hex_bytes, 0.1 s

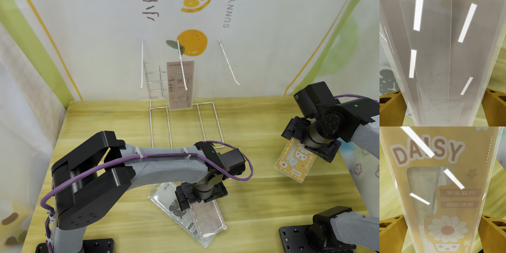R 353 561 331, 24 92 32, 81 0 -59, 83. L 52 685 204, 0 100 -2, 94 0 35, 84. Camera 709, 2 83 56, 100 -3 0

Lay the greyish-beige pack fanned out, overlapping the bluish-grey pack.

8008008008008008004C5800800800800800800000
